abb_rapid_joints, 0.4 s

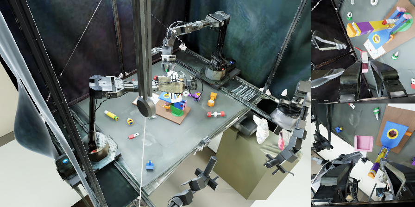R joints -11 4 -5 26 70 47, -8 -8 278, -34 41 -85, 38 -76 -52, 60. L joints -28 11 -1 52 78 -9, -47 22 244, 64 -43 -64, -56 31 -77, 11. Camera -682 661 1017, 54 -46 -71, -66 -75 0
T_ROB_R: MoveAbsJ [-11.5,3.8,-4.8,25.6,70.2,46.9], vmax, fine, tool0;
T_ROB_R: g_MoveTo 60.2;
T_ROB_L: MoveAbsJ [-27.8,11.4,-0.5,51.7,78.2,-9.0], vmax, fine, tool0;
T_ROB_L: g_MoveTo 11.3;

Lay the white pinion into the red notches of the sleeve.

T_ROB_R: MoveAbsJ [-5.4,-5.2,3.2,21.5,69.6,39.9], vmax, fine, tool0;
T_ROB_R: g_MoveTo 60.6;
T_ROB_L: MoveAbsJ [-27.8,11.4,-0.6,51.6,78.2,-9.0], vmax, fine, tool0;
T_ROB_L: g_MoveTo 0.0;
